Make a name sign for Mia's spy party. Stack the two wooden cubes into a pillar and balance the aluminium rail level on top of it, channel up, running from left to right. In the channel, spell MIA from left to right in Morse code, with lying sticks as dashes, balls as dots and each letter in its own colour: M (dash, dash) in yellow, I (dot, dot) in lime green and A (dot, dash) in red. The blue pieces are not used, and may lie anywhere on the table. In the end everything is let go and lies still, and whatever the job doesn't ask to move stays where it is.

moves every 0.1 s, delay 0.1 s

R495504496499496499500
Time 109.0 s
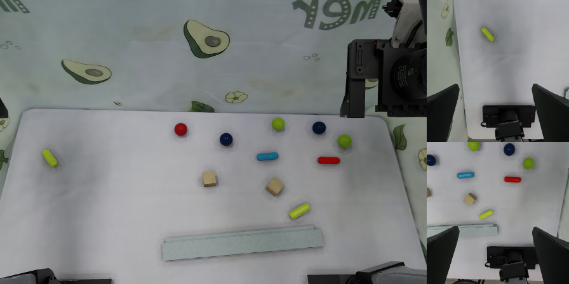C567 R565613309499589545600501502087 L414613307499588548600500502087

R491508492498493498500
R478519482495482496500
R467525473494472495500
R458531464494462494480
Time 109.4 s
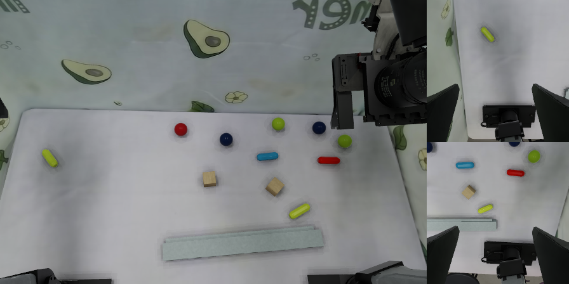C567 R561619306497592538599498512087 L414613307499588548600500502087

R454534460493457493480
R451537457492453493489
R451539458492451492500
R451539457492451492500
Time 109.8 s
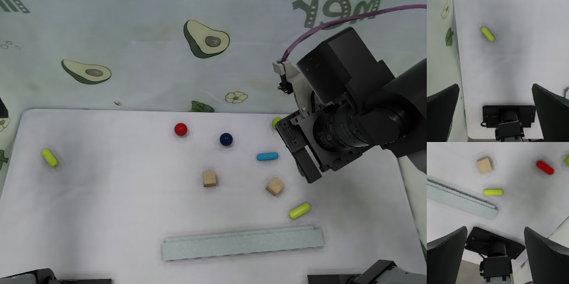C567 R548631294492596527586493550068 L414613307499588548600500502087

R452540458492451492500
R451544459492452491500
R452547458492452490500
R454556459492455490500
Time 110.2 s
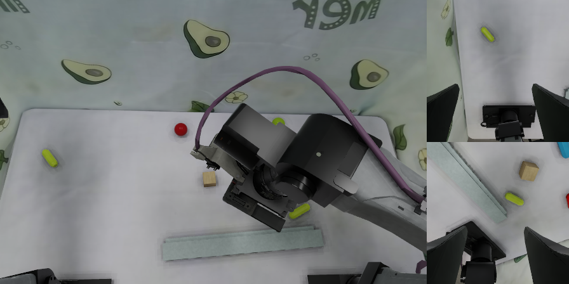C567 R530646278492599511542493590068 L414613307499588548600500502087

R456564461492458490500
R468567469494468491500
R478566476495476493500
R490546486497486496500
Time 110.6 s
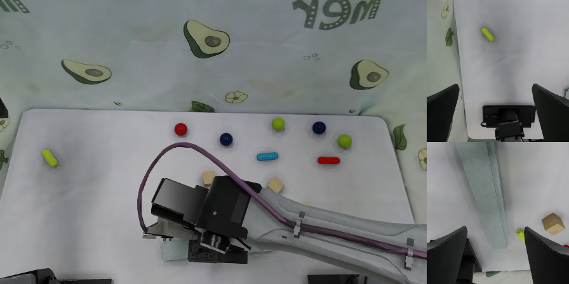C567 R516668267500600502502498600068 L414613307499588548600500502087

R497530492497492498500
R498513495498495500500
R497506496499496501500
R497503496499497501500
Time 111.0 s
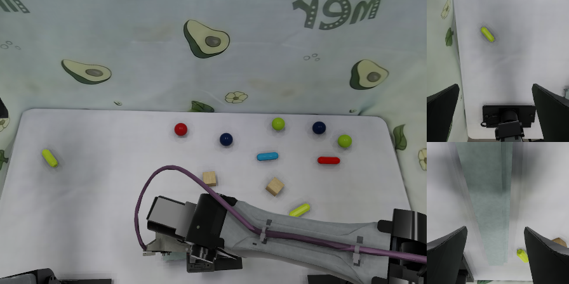C567 R515678266502600501494499600068 L414613307499588548600500502087

R498503496
R498502496
R497502496
R497501496
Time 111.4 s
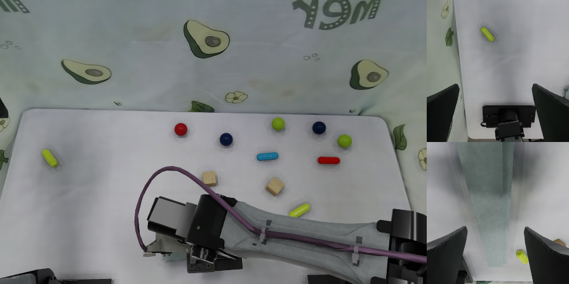C567 R515678265502600501493499600068 L414613307499588548600500502087

R498501497
hold
hold
hold
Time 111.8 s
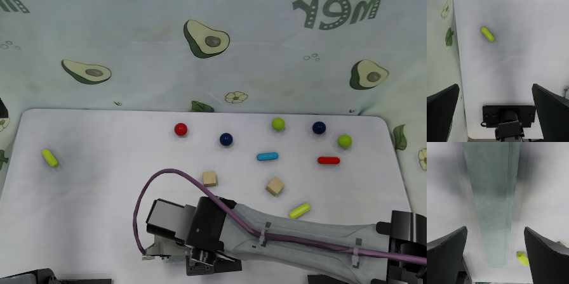C567 R514678265502600500492500600068 L414613307499588548600500502087

hold
R500507500
R501513499
R502519498500499499500
R503521498
R502516499
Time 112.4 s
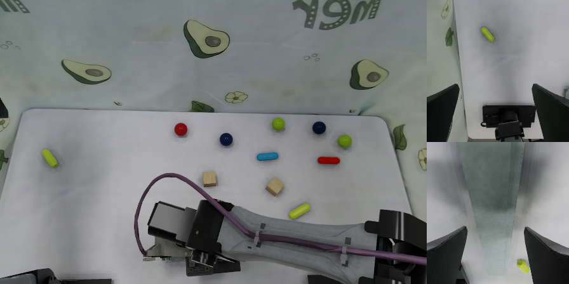C567 R513682265501600500491500600068 L414613307499588548600500502087

R503510500
R502504500
hold
hold
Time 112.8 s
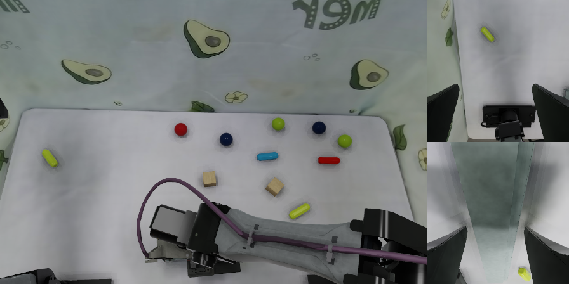C567 R514687264502600500491500600068 L414613307499588548600500502087

hold
L503501499502501499485
L506502499503502498485
R500500500500500500460 L516502496508504495492
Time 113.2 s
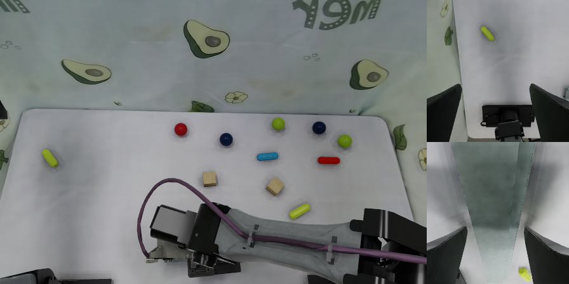C567 R514687264502600500491500600068 L414614307499589546600499502077

R500500501500500500460 L526499494514507493500
R500500501500500500460 L538499489519511489500
R500500500500500500460 L547501488521514486500
R493486502501500503460 L552504486520517484500
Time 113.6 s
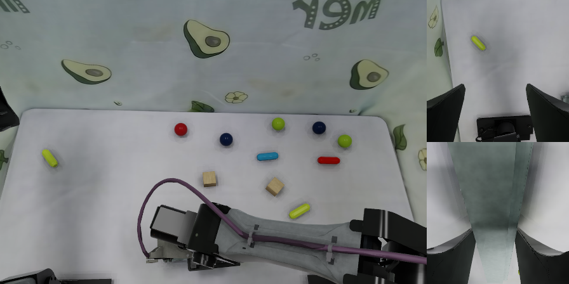C567 R514687264502600500491500600045 L420617306506581558600495497073

R486472504501500506460 L555505486519519483500
R485448506501500510490 L556506486519522483500
R483426509502500515490 L556506485518523483500
R484408514501501524490 L556506484517525483500
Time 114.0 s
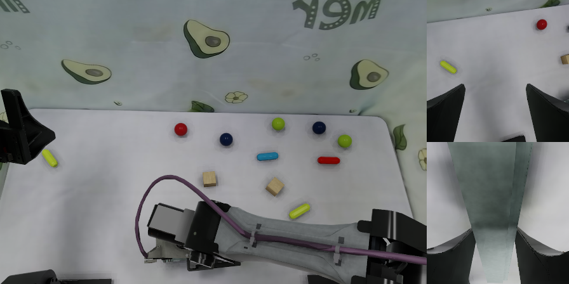C567 R514681264502600499490501600045 L434621303528563572596484477073

R486401517500502531490 L556505483517527484500
R489413520498502535490 L556505481516529485500
R489427518497501536490 L555506480515530485500
R488443517497499537490 L555506479514532486500
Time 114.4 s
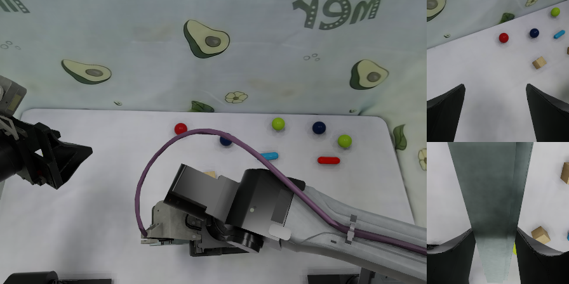C567 R512655269473596499494499600045 L449625300554542573584480450073

R485451516497498539490 L554507477514533487500
R490458512496498539490 L553507475513535488500
R493462509495497538490 L551509474512536489500
R493462507495497538490 L550509473511537490500
